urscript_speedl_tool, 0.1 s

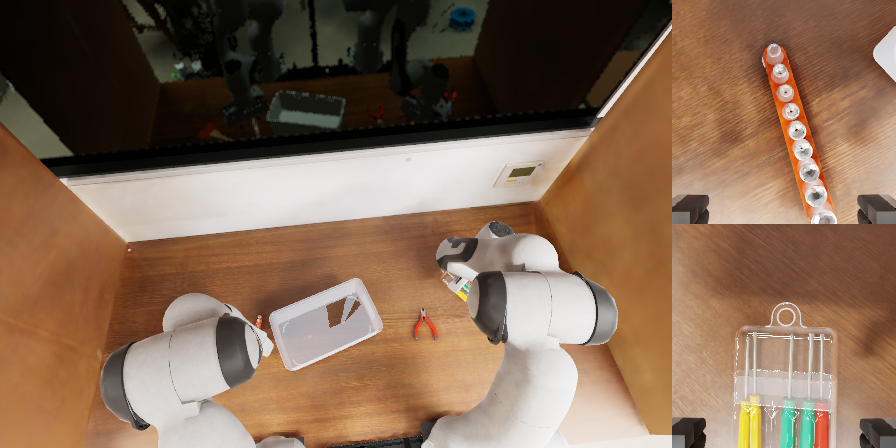R 404 1143 445, -9 99 -9, 71 13 69, 78. L -310 1160 243, 0 100 0, 92 0 -39, 78. Camera 1203, -2 87 50, 100 2 0

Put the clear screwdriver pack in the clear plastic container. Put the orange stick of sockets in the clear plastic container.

speedl(in_tool([0.002, 0.011, 0.023, 0.00, 0.00, 0.00]), a=5) # right
rq_move(0) # right
speedl(in_tool([0.002, -0.004, 0.009, 0.00, 0.00, 0.00]), a=5) # left
rq_move(0) # left
